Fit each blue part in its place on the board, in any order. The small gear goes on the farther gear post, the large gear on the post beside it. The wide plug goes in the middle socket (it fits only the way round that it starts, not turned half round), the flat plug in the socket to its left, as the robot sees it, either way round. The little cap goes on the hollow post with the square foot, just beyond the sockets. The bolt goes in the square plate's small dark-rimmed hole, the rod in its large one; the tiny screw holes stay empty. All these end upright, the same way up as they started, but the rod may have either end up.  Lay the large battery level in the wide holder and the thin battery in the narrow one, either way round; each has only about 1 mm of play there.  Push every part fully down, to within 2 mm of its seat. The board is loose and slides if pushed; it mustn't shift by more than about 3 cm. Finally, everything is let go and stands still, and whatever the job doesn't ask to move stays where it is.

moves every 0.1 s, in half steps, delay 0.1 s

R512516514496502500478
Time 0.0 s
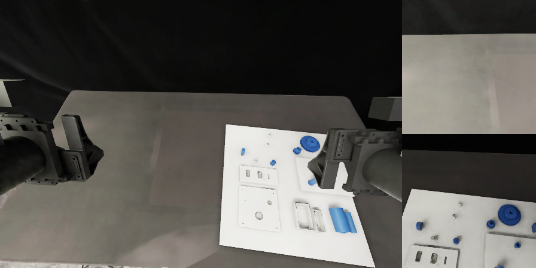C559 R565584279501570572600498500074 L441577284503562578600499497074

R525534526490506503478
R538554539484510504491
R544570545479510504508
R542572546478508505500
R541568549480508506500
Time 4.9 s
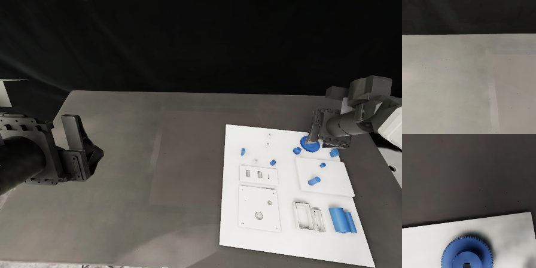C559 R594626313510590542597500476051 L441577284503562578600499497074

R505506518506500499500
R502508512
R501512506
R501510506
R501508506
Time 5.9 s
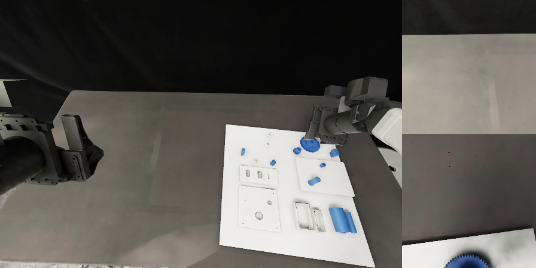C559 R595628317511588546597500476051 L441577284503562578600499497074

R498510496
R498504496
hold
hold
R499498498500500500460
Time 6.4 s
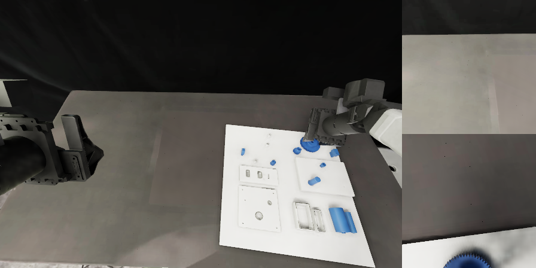C559 R595630317511589545597500476051 L441577284503562578600499497074

R499498498500500500460
R499498498500500500464
R499498498500500500471
R500498500500500500471
R500498500500500500471
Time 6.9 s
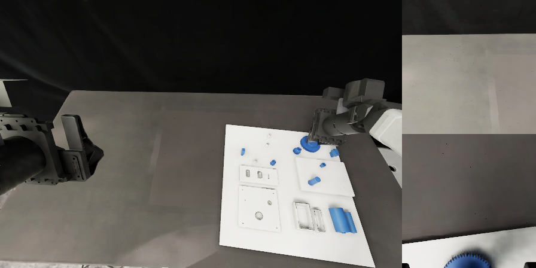C559 R595630317511589545597500476030 L441577284503562578600499497074

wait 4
R501476502506500499490
R500452504511500499490
R501436506514500497490
R502420508518500495490
R491416509521498496490
R480424506518496495490
R451446501514488497490
R426464496511484499490
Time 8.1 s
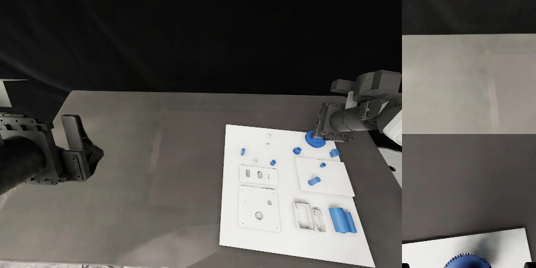C559 R595621317512586550597500476030 L441577284503562578600499497074

R408474496509480500490
R400474498511476499490
R404468498511478499490
R405466495511478499490
R428466499512482501490
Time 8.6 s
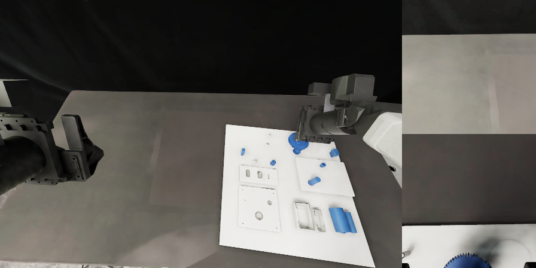C559 R578621315506586551599500489030 L441577284503562578600499497074

R428470499512482501490
R431474497512484501490
R427476495509484500490
R430474496509484500490
R445472499510488502490
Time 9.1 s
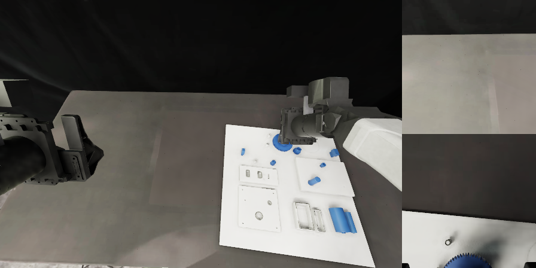C559 R565621314500585553600500499030 L441577284503562578600499497074

R462480501512492501490
R472486503512494501490
R476490501510494502490
R477492499507494501490
R478490500507494501490
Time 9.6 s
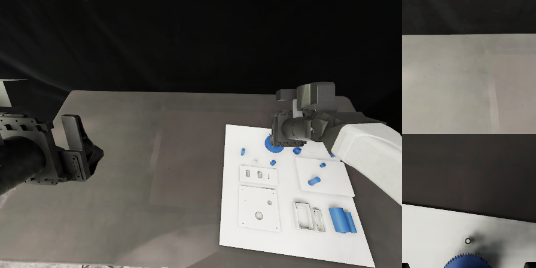C559 R560623313498584554600500503030 L441577284503562578600499497074

R477490503508494503490
R477492503508494503490
R479490502507496501490
R480488501507496501490
R480486501507496501490
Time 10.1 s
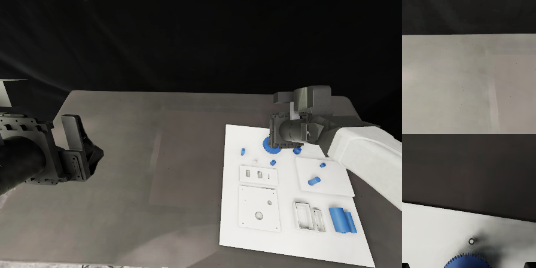C559 R559625314498584555600500504030 L441577284503562578600499497074

R482486500505496502490
R481486498505496502490
R481486498505496502490
R484486499
R492486502
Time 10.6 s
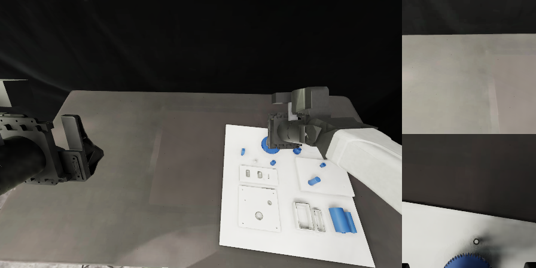C559 R558625313497583556600500505030 L441577284503562578600499497074

R497488504
R502490504
R501494502
hold
hold
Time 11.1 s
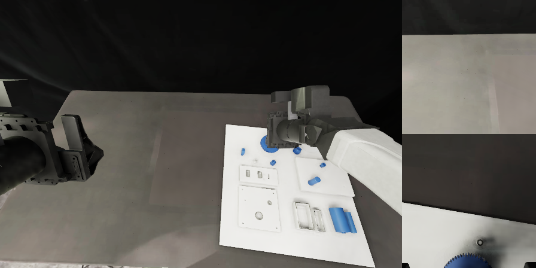C559 R557623314497582557600500506030 L441577284503562578600499497074

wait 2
R501500502
R500498504
R500498504503500501490
R501498506
R501498506
R501504502
R501510502497500499490
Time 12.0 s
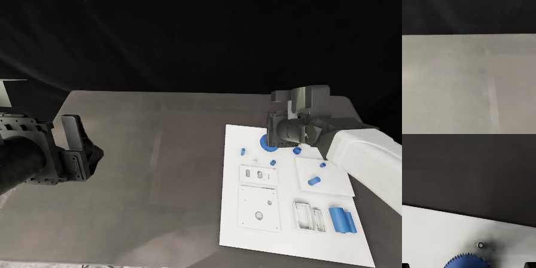C559 R557623314496581558600500506030 L441577284503562578600499497074

R502516499
R502520499496500500490
R502520499
R501520497
R501520497
R503520496
R503520496
R501520497
R502518499
R502518499
R502518499
R502514499
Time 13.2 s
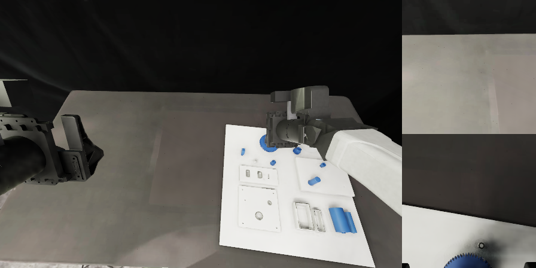C559 R557624314496582558600501506030 L441577284503562578600499497074

R500506500
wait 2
R501502502
R500502504
R500504509502500499490
R501504511
R501504511
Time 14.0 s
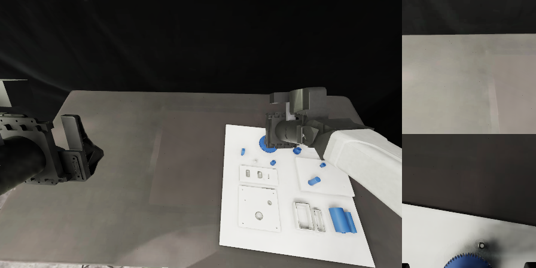C559 R557625315496582557600501506030 L441577284503562578600499497074

R500498509504500498490
R502494508
R502496508
R504502507497500499490
R504506507492500497490
R502506508487500498490
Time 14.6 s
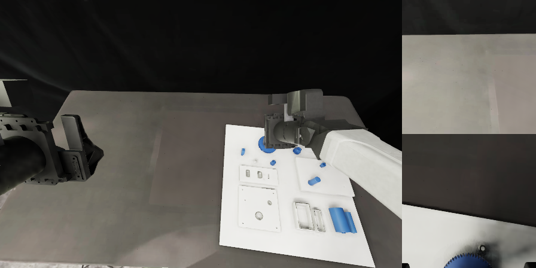C559 R557628315496583556600501506030 L441577284503562578600499497074

R501506506486500498490
R503506505486500498490
R502506504487500498490
R502504504492500497490
R502502504
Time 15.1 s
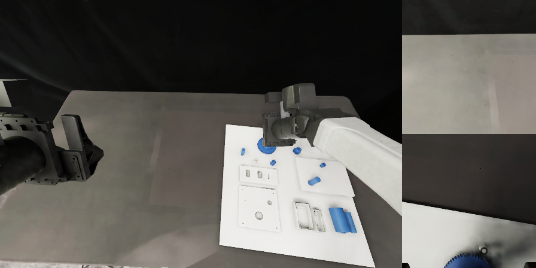C559 R557629315497588548600501506030 L441577284503562578600499497074

hold
hold
hold
hold
R504502503
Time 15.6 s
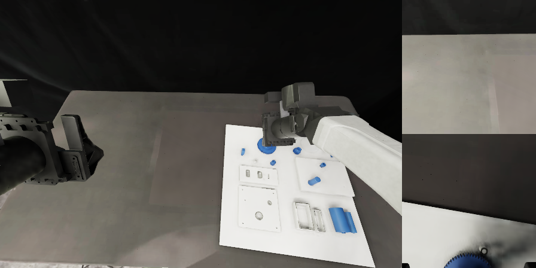C559 R557629315497588546600501506030 L441577284503562578600499497074

hold
hold
hold
R500498500500500500523
R499496498500500500523
R498476501505500502522
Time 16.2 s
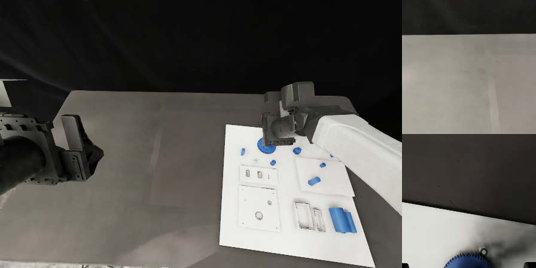C559 R557630315497589546600500506040 L441577284503562578600499497074

R496452505511500503500
R497442506513500504500
R495430507517500502500
R507424501515502503500
R521418496515506503500
R543422482511510503500
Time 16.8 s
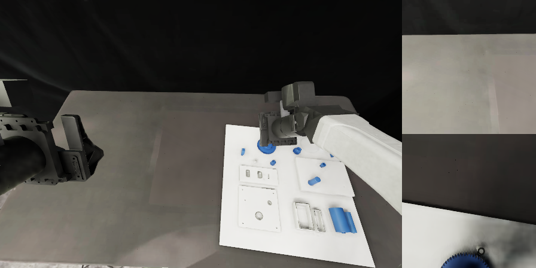C559 R557629315498589546600499505053 L441577284503562578600499497074

R568432469504516503500
R574444464501518502500
R569456464501518502500
R557460466501516502500
R551464464499514503500
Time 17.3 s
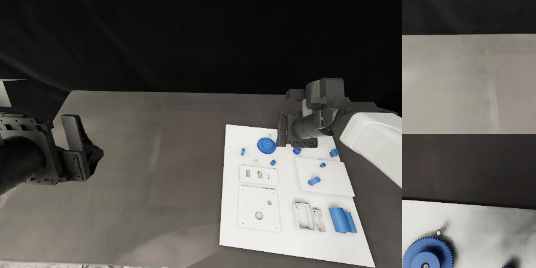C559 R569625310502591542600500495053 L441577284503562578600499497074

R545464470501512502500
R535462475504510500500
R526466480507506501500
R519470481507506501500
R519472484507504501500
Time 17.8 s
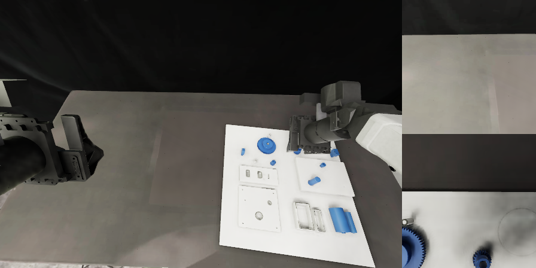C559 R577626306505593537599499489053 L441577284503562578600499497074

R518472486509504500500
R517472489509504500500
R517472489509504500500
R518470491509504500500
R513468491509504500500
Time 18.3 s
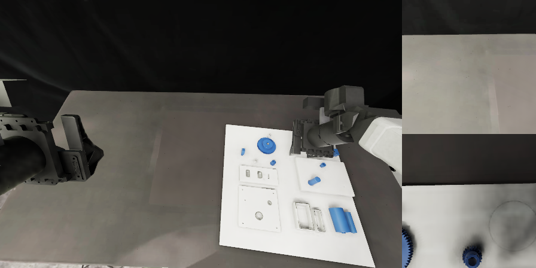C559 R579628304506593536599499486053 L441577284503562578600499497074

R508466494511502499500
R504464495511502499500
R504462495511500499500
R504462495511500499500
R504462495511500499500
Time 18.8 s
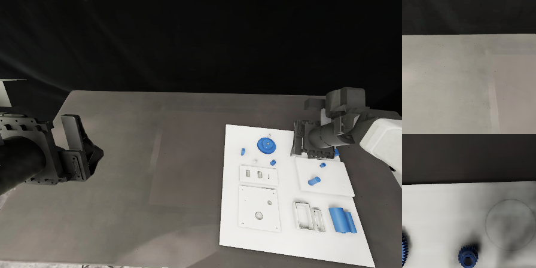C559 R580628303506593536599499485053 L441577284503562578600499497074

R505464497509500500500
R504472500507500501500
R502488499
hold
R496504497
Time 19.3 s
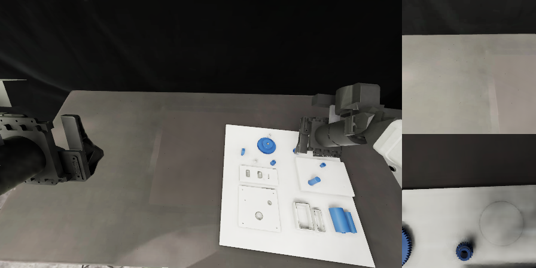C559 R581623303507591540599500485053 L441577284503562578600499497074

R497502499
hold
hold
R501508515504500498483
R505512527508500498483
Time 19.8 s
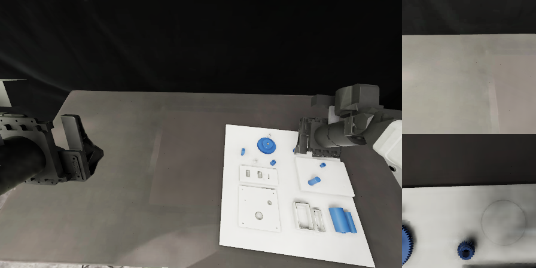C559 R581623303506591541599500485046 L441577284503562578600499497074

R503514523505502497500
R502524517502500499505
R502528517502502499500
R503532519
R501538511496502500500
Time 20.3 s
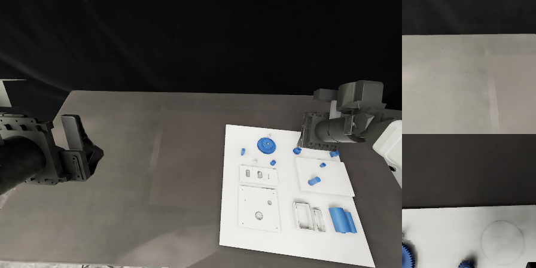C559 R581622309507587549599500485036 L441577284503562578600499497074

R501542506494502501500
R500540504494502501500
R501540502493502499500
R500544500491502500500
R499544498491500500500
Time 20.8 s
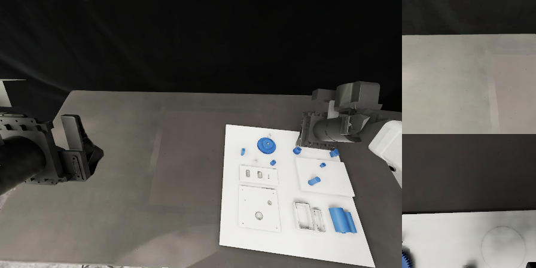C559 R582623311507586550599500485036 L441577284503562578600499497074

R500542496489502501500
R500540496489502501500
R499540494489502501500
R500536496491500500500
R500534496491502500500
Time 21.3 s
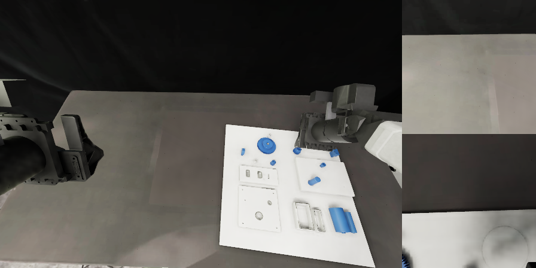C559 R582625311507587549599500485036 L441577284503562578600499497074

R500534496491502500500
R500534496491502500500
R500532496491502500500
R500526496494502501500
R499512498
hold
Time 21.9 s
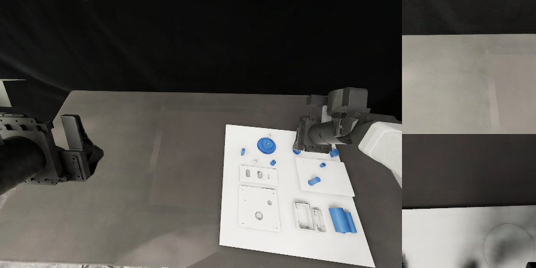C559 R582629310507589546599500485036 L441577284503562578600499497074

hold
hold
R498502501500500500464
R498500501500500500464
R500500500500500500480
R500500500500500500488
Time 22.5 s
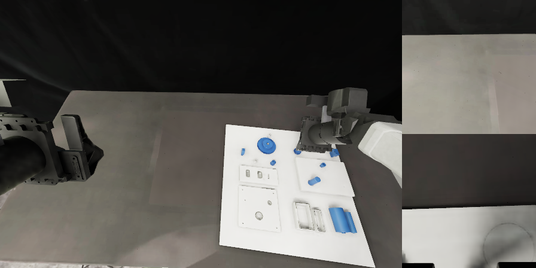C559 R582629310507589546599500485012 L441577284503562578600499497074

R500500500500500500488
R500500500500500500488
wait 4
R499482503504500500490
R500462504510500497490
R501446506512500498490
R502430508517500498490
R490424516519498497490
R475422522521494496490
R454438533519488497490
R428446544519482497490
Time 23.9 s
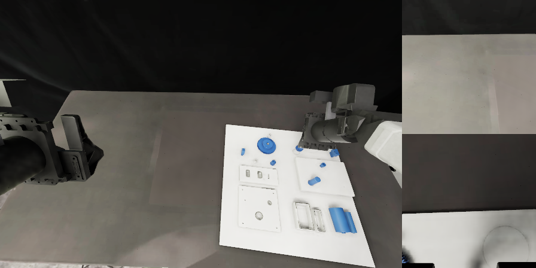C559 R581625311507587549599500486012 L441577284503562578600499497074

R428448548519482497490
R435450552520484499490
R448458552517488498490
R454468546513490500490
R456476541511490499490
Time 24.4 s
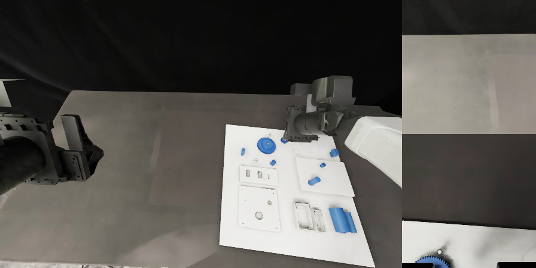C559 R568621317502584555600500497012 L441577284503562578600499497074

R464478535509492500490
R473482530509494500490
R481486528511496499490
R483490524511496499490
R483494520508496498490
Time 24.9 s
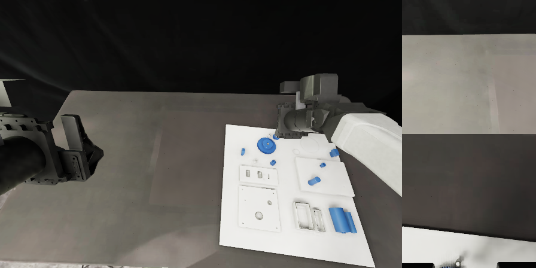C559 R563622321499582557600500500012 L441577284503562578600499497074

R482502514504496498490
R483508511
R487506509
R489498510
R493494508
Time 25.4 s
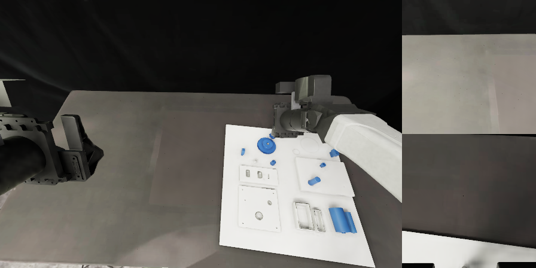C559 R562624322499582557600500502012 L441577284503562578600499497074

R493492508
R493492508
R493492508
R493494508
R495494507
R498492505
R500492504
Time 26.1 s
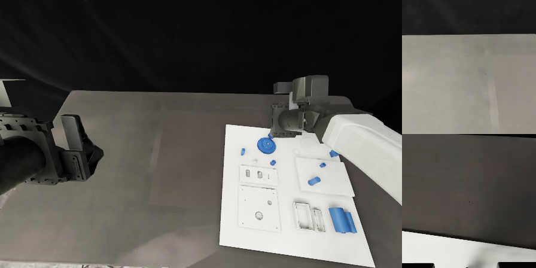C559 R561624322499582558600500502012 L441577284503562578600499497074

R500492504
R500492504
R500492504
R500492504
R501494502
R501498502
hold
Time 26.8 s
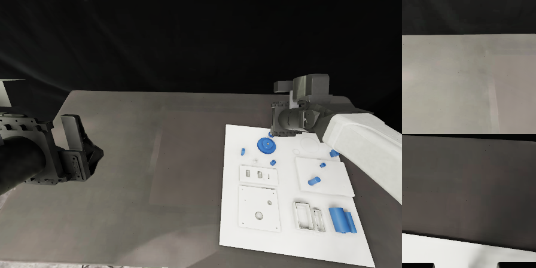C559 R561623323499581559600500502012 L441577284503562578600499497074

hold
R500502500
R500508500498498501490
R501514497
R500518496
R500518496
R501520493494500501490
R502520490494498501490
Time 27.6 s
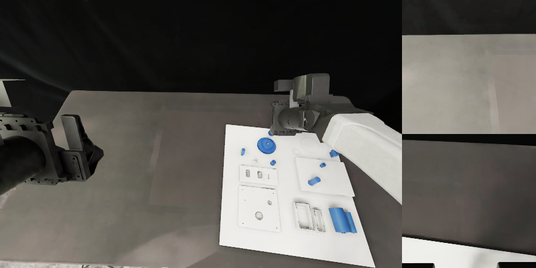C559 R561623324499580560600500502012 L441577284503562578600499497074

R500518491494498501490
R500516491494498501490
R500514491
R501514493
R502508495
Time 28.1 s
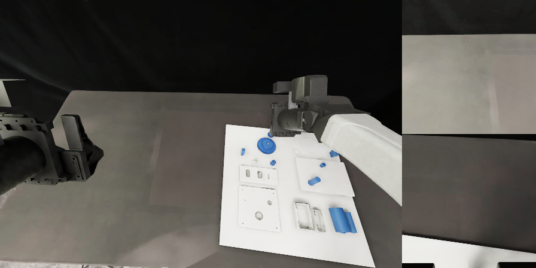C559 R561624323499581558600500502012 L441577284503562578600499497074

R501504497
R501504497
R500504496
R498504496
R498504496
R498504496
R498504496
R498504496
R499502498
R499504498
R500504500
R499504503502502499490
R500504504
R502504508
R505506509504502500490
R504506512
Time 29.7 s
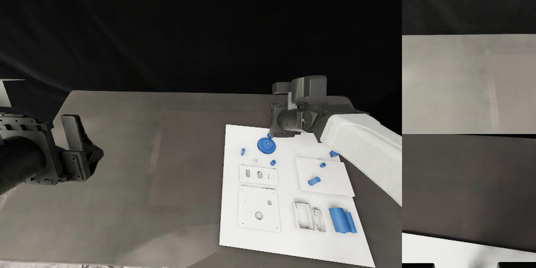C559 R560625323498581558600500503012 L441577284503562578600499497074

R503508510
R503506505
R501510506496502500490
R501512506490502498490
R501512506487502500490
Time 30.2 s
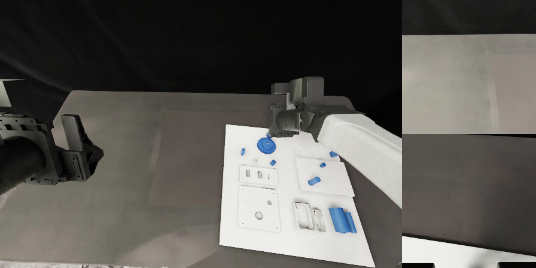C559 R560627324498582557600500503012 L441577284503562578600499497074

R502512504487502500490
R503510501487502500490
R500512500484500499490
R500508500489500501490
R501506502
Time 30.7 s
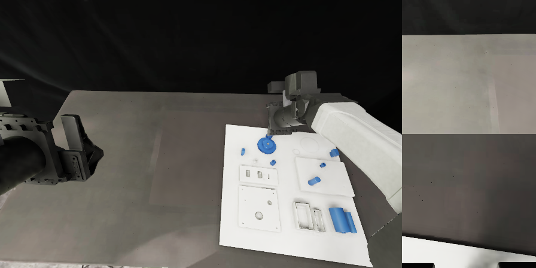C559 R560629325499588548600500503012 L441577284503562578600499497074

hold
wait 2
R500498500500500500527
R500496500500500500527
R499476503504500500523
R503450514515502499500
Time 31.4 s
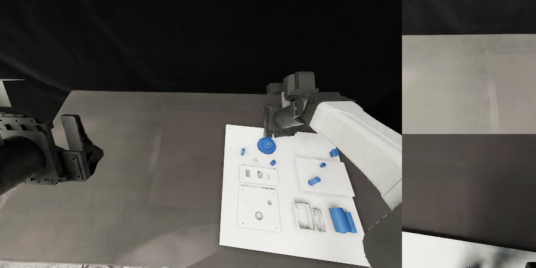C559 R560630323497590544600501504038 L441577284503562578600499497074

R505434518519502497500
R506422520521502498500
R530418505520504499500
R554416492517506498500
R580426476512506498500
R594446465507506496500
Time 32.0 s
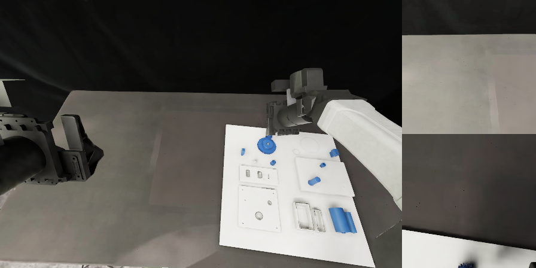C559 R563625322497588547600502503038 L441577284503562578600499497074

R590462460503504496500
R582468458501502497500
R578464459504502498500
R576458460505502497500
R581456460504502495500
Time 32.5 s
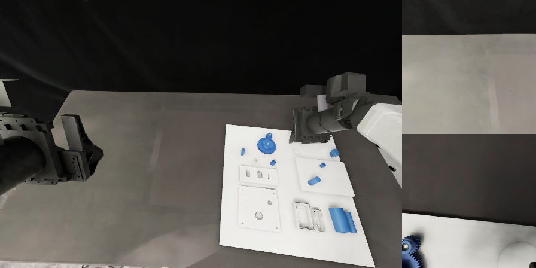C559 R580625314497591542600504498038 L441577284503562578600499497074

R583458459504502495500
R579462461504502495500
R577466462503502494500
R568466467505500493500
R558466472505498493500
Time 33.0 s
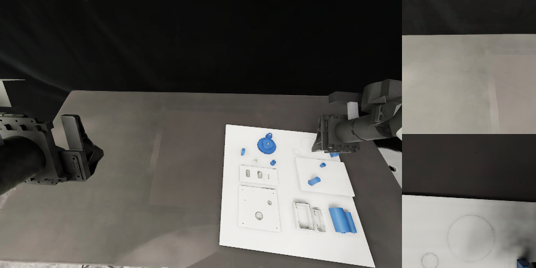C559 R595624305497593538600506495038 L441577284503562578600499497074

R546466476506498495500
R536466483508500494500
R532470488510500493500
R527474491510500493500
R525476492509500491500
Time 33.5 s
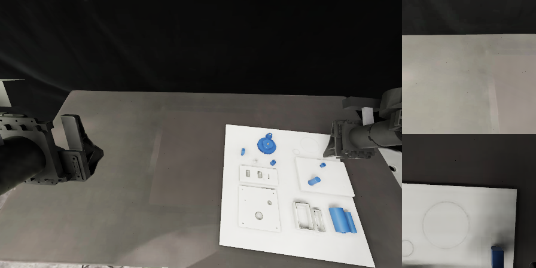C559 R602625301496593536600506494038 L441577284503562578600499497074

R527474495509500491500
R526476493509502491500
R528478492510502493500
R526480493508502494500
R521474496510502493500
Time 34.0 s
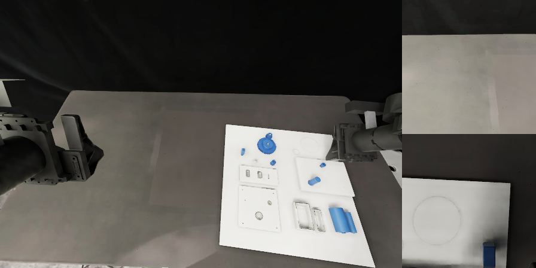C559 R605627300496593535600507494038 L441577284503562578600499497074

R516472501509500491500
R512472501509500491500
R512472501509502491500
R512472501509502491500
R512472501507502492500
